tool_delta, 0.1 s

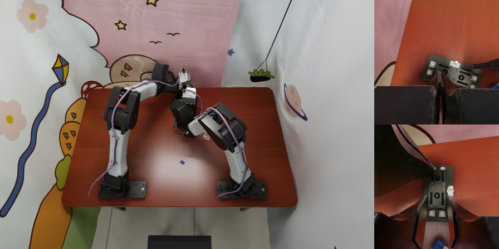R -4 937 591, 16 34 93, 99 -1 -17, 28. L -10 921 635, 89 44 12, 14 -1 -99, 0. Camera 970, -2 89 46, 100 2 0

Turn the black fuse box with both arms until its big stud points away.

R498501500500499499488 L493499504500500501501
